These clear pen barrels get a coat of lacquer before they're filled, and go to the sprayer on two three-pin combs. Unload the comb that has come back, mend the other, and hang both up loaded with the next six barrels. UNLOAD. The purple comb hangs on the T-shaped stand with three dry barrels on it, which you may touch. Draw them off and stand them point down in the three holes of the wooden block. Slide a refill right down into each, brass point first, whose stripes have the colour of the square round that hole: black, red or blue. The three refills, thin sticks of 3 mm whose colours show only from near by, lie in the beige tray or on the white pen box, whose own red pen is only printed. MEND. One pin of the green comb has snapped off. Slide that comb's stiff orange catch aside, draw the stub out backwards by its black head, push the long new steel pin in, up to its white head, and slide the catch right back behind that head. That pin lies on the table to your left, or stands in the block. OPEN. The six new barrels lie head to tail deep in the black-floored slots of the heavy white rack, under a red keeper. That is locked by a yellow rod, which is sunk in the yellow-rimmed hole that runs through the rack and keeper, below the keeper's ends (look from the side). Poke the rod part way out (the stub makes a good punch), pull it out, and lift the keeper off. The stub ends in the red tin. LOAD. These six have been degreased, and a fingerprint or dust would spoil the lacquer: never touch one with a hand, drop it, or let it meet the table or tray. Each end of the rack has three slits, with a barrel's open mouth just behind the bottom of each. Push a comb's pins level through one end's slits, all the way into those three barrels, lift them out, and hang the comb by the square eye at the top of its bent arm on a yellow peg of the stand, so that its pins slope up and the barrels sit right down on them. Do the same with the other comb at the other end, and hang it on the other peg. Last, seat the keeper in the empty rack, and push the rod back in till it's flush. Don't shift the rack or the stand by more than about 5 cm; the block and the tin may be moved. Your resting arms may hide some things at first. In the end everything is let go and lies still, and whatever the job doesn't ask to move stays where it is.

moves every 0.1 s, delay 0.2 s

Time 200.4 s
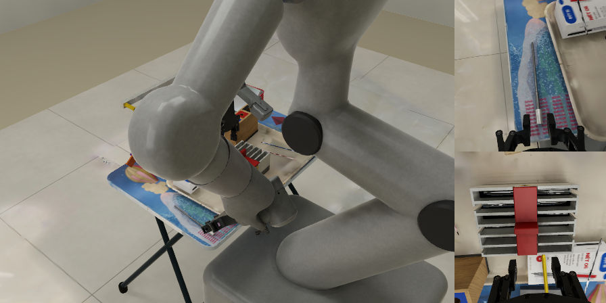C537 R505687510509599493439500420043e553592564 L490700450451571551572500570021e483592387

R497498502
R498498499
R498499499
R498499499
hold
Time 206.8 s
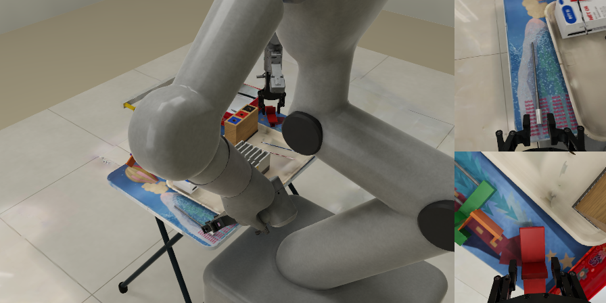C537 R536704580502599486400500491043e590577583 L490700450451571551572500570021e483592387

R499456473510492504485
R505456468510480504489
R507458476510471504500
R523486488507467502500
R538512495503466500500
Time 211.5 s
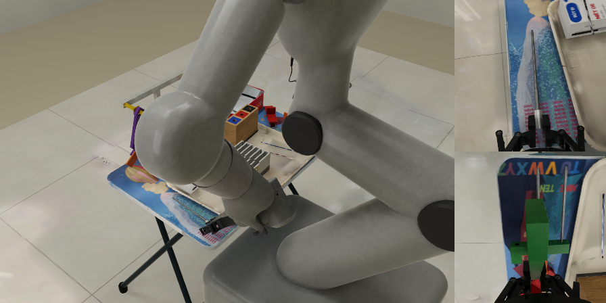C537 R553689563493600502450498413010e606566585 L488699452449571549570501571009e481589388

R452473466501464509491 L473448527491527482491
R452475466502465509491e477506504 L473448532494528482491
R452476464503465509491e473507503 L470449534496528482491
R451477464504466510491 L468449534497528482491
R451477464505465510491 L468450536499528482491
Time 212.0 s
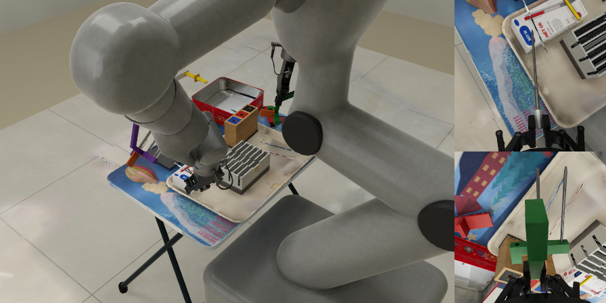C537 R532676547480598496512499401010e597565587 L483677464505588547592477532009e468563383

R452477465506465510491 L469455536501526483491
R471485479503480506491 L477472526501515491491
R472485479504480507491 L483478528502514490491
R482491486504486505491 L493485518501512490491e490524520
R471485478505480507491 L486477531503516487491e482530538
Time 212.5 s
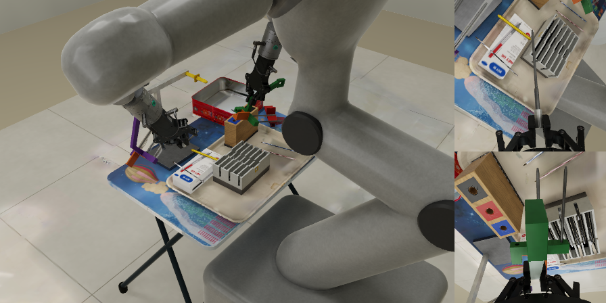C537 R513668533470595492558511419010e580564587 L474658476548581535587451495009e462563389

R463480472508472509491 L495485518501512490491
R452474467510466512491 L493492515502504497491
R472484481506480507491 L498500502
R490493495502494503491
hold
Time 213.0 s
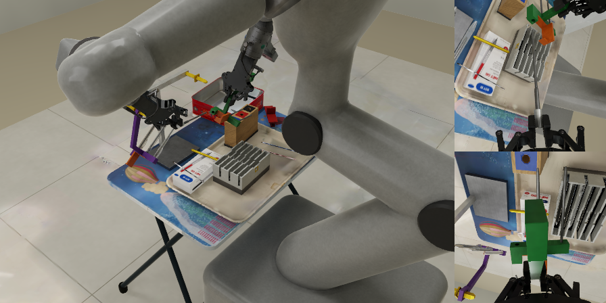C537 R497660521461591487582529451010e564559585 L470652484560574530580443482009e457571398

R498499501
R498498501
R498499501
R499499501
hold
hold
R499498500
R499498500
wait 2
L503501503
L506503505500498500491
L505503504
L502501501
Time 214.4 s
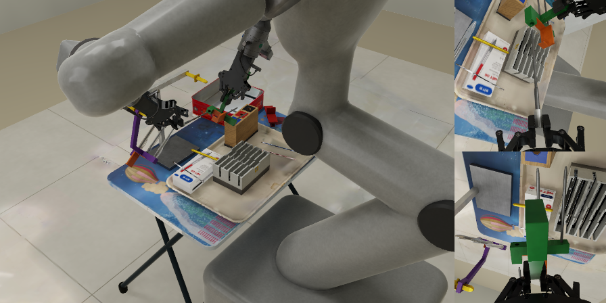C537 R497660521461591488582529451010e562558585 L471653485560574530580442483009e457571399

L500500503
L501501506
L502502507
L502502507
L502502507
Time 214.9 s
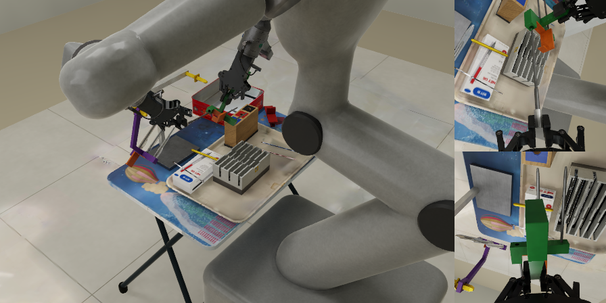C537 R497660521461591488582529451010e562558585 L473654487560574531580442483009e457573400

L502502506
L506506516500500500504
L511509526
L514511532501501500506
L514510532
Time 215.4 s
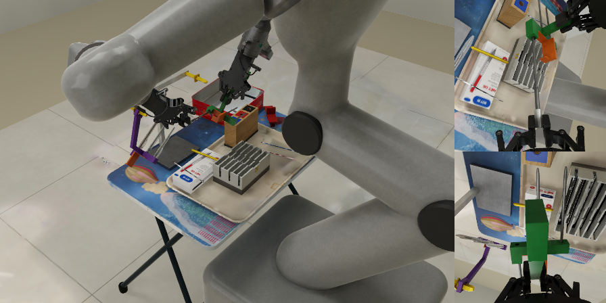C537 R497660521460591488582529451010e562558585 L476656494560574531580442483009e457577405

L514510531500500500508
L514510531
L513510529
L512509527
L508507521
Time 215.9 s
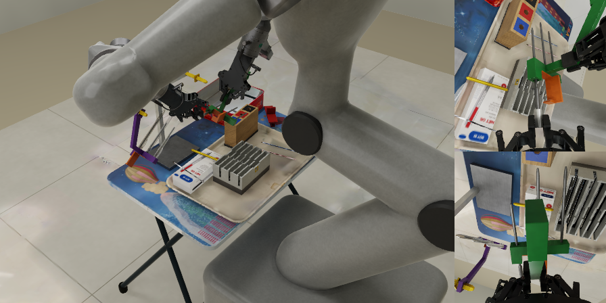C537 R497660521461591488582529451010e562558585 L483662509561573531579442482010e456585416

R498499498 L507505516
R498498497 L504502509
R498499497 L502500504
R498499499 L501499501500500500514
L501499501500500500508
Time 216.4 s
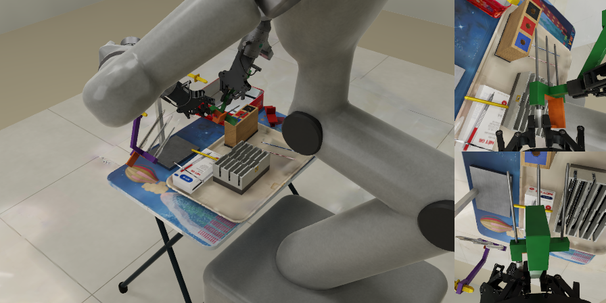C537 R497660521461591488582529451010e562558585 L485664516560574531580442483010e457589422

L500500500500500500505
R502501501
R502501501
R502501501
R501502501
R501502501
R502502501
R502502502
R502502502
R502502502
R502502502
R502502502
R502502502
R502501502
R501501501
hold
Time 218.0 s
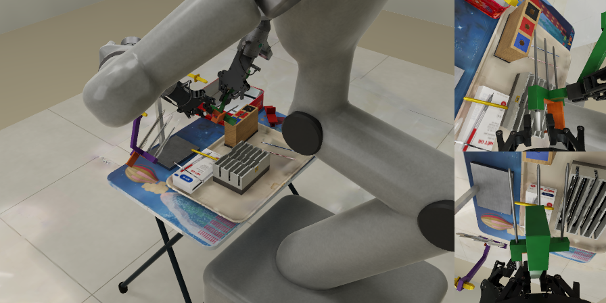C537 R496659521460591487582529451010e562558585 L486664516561573531579442483019e457589422

hold
hold
L499500501501502499490
L499500501502504499490
L499500502502503500493
hold
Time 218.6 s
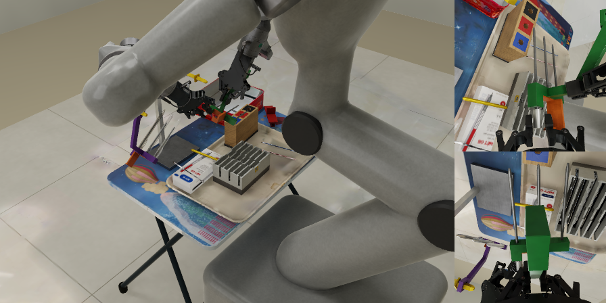C537 R496660521460591488582529451010e562558585 L485664515562572530578441480010e457589423

L501499503
L501500504
L501499504
L500499503
L500499502500500500508
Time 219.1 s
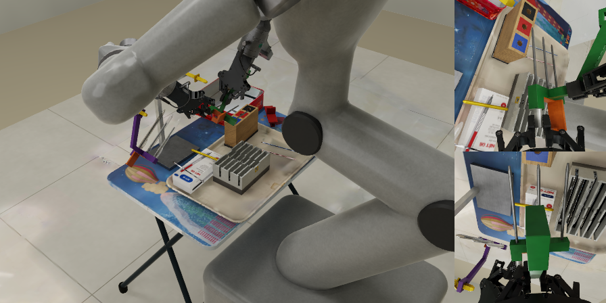C537 R497660521460591488582529451010e562558585 L486664516563572530578441479010e457589424

L500499502500500500508
L500499502501500500506
L500499502
hold
hold
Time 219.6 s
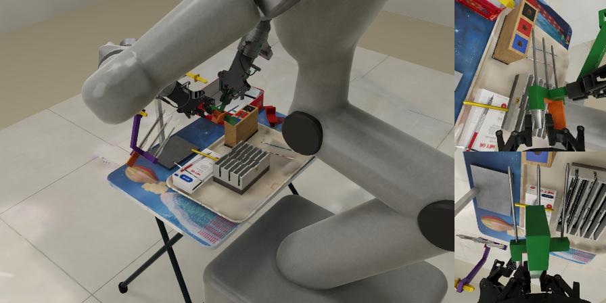C537 R496660521460591488582529451010e562558585 L486664516562572530578441479017e457589424

hold
L496494498
L491490495
L488486494
L488486494
L500489492516503511496
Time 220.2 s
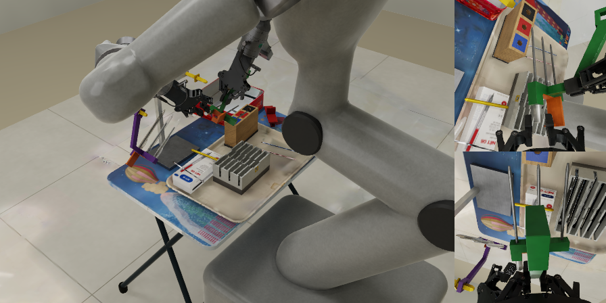C537 R496660521460591488582529451010e562558585 L483661515563572530578441479017e457587419

L511492489532506522500
L525497483535508527500
L529500484533508529500
L533501485530507531500
L533502484527506532500
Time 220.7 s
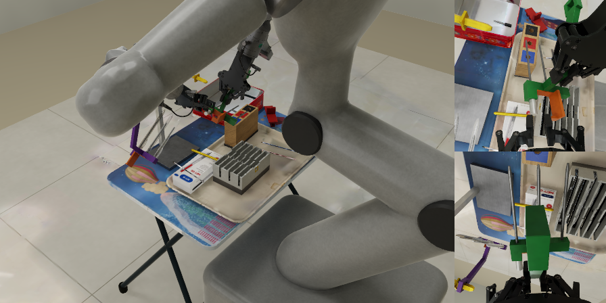C537 R496660521460591488582529451010e562558585 L486658512538569562588494453014e461581401

L525501489514504517500
L514502493502501502500
hold
hold
hold
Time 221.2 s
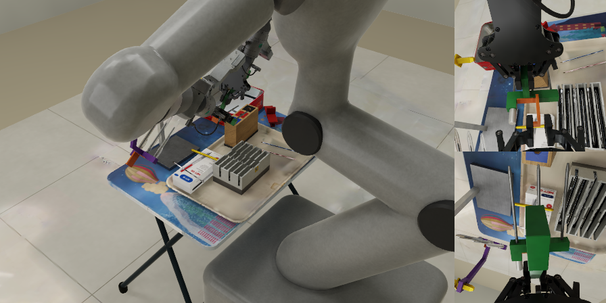C537 R496660521460591488582529451010e562558585 L494658508523562575582529451014e466579392

L504507508
L506514516501500499500
L507514518
L505512515
L502506509
L500502504
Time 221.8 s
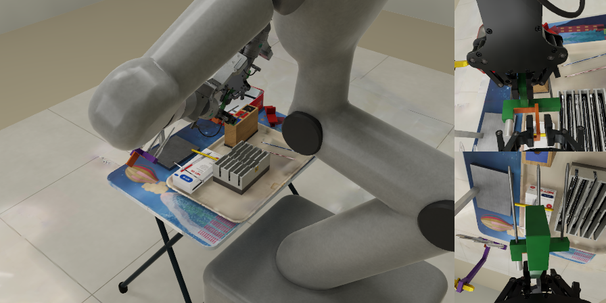C537 R496660521460591488582529451010e562558585 L497663513523561576583529452014e467583395

L499500501501500501486
L499500501501500501486
L500500501500501500494
hold
hold
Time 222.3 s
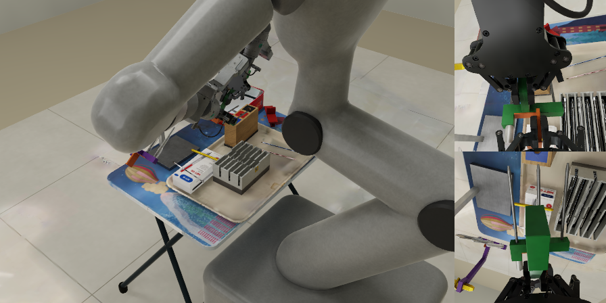C537 R497660521460591487582529451010e562558585 L497664514523560576582530452004e467585396

hold
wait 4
L494498503
L488496507
L483494510
L483494510
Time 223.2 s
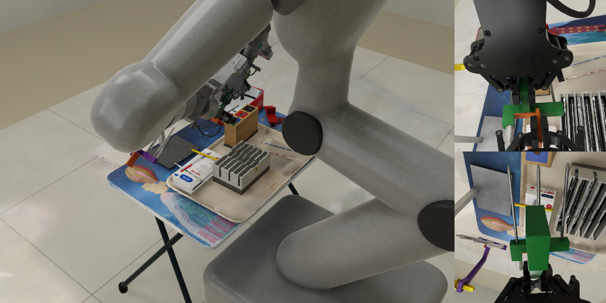C537 R497660521460591488582529451010e562558585 L495663515524561576582529451004e466585397

L487495507
L491497505
L495498502
L497499501
L498499501500499501514
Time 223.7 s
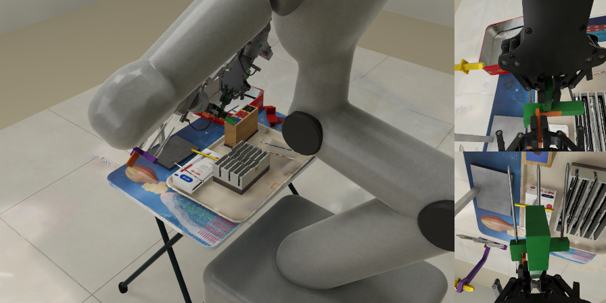C537 R496660521460591488582529451010e562558585 L490662518524561576582529451004e465585398

L498499501500499501508
L498499501500500500506
hold
hold
hold
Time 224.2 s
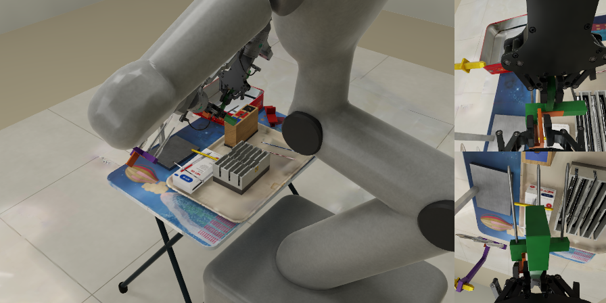C537 R496660521460591487582529451010e562558585 L490662518523561576582529451012e465585398

L499495494
L498491488
L497489484
L498490484
L499494490
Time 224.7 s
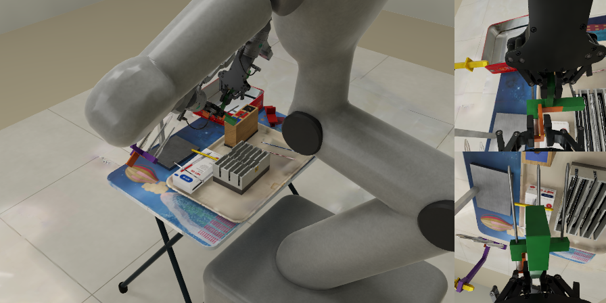C537 R497660521460591487582529451010e562558585 L489659515523561576582529451012e465582396

L500498496
hold
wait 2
L498494491
L495487483
R510506509494518494491 L476491481
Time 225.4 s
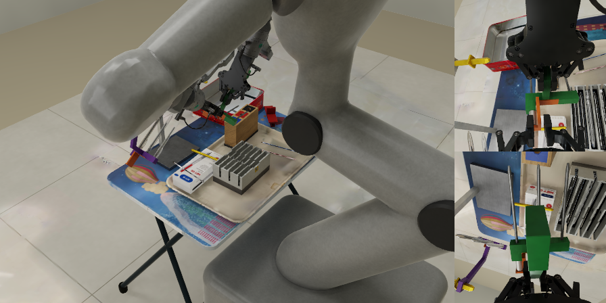C537 R497660521460591487582529451010e564560585 L488656512524561576582529451012e465577393

R520511517489535489491 L460498483500499499500
R526515520487542487491 L447505485499498500520
R526515518488543488491 L446507487499498500520
R525516519490544489491 L447509488497499500514
R525516518491544489491 L447511487495500500500
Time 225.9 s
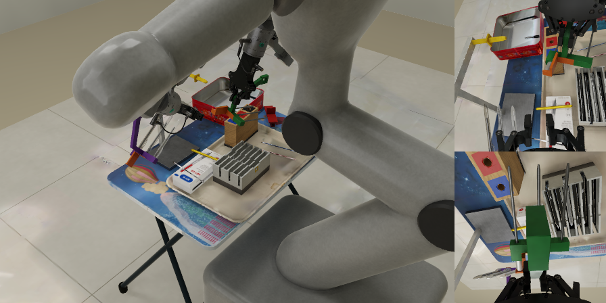C537 R506664528471595492546506411010e576569586 L471655503524560576583527452029e464571390

R526517519492544489491 L449512488492502499500
R526517519494544490491 L449513487490504498500
R526518519496544490491 L450514488489504499500
R526518518496544490491 L450517489489503499500e491520526
R526518518498544491491 L455524495489504499500e491526536
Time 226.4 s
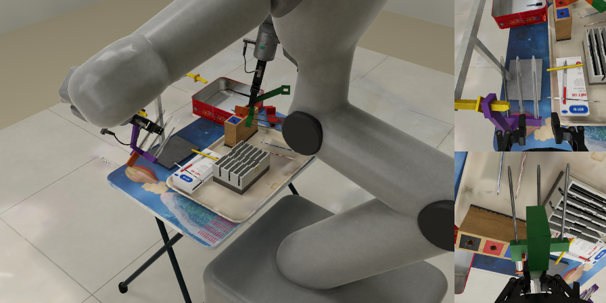C537 R518672537485599497467492406010e589578583 L447662495531571564581515444032e461575397

R527519519499545492491 L459530501489504499500
R527520517500545492491 L477535516489505499500
R528520518502545492491 L492538527489505499500
R527520515502545494491 L501522521494503499500
R527521514502545496491 L499505508
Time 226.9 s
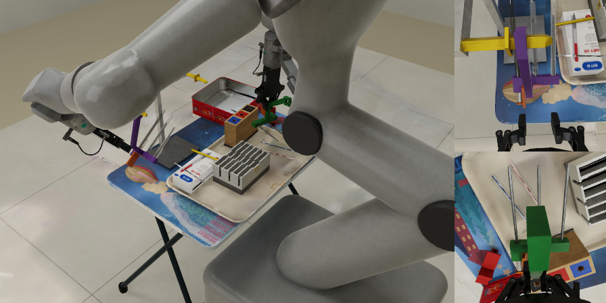C537 R530681546499600503408500460010e597583580 L432679497537581545576501435032e456585415

R523524508502545499491 L497500498
R520526501502545501491
R513517497500526500491e508508492
R506507496499507499491e501502499
hold
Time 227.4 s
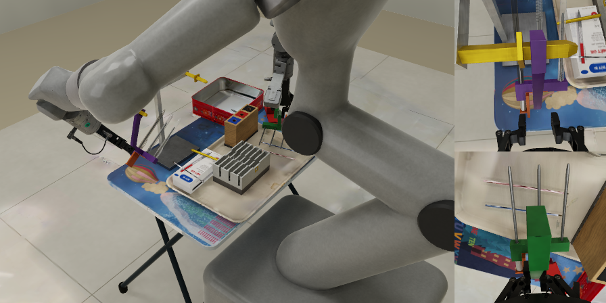C537 R540692549504600504405502531010e603589575 L432680499537582543576500435032e456587422

hold
hold
R494507491501519501491
R487513480502538502491
R491510481500526501491
R499504490498507500491
